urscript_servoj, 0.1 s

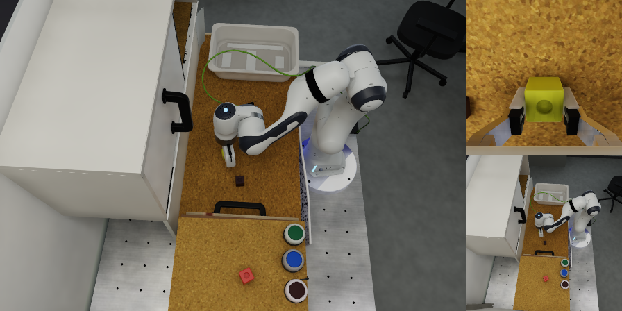R joints -3 -16 17 -147 7 131 39, 413 102 31, -1 1 -100, 25 -97 -1, 38. Camera 363 758 1357, 1 -44 -90, -100 -5 1
servoj([-0.0557, -0.2860, 0.2945, -2.5592, 0.1207, 2.2796, 0.6821])
rq_move(135)

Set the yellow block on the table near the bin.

servoj([-0.0565, -0.2688, 0.2991, -2.5675, 0.1110, 2.3032, 0.6885])
rq_move(255)
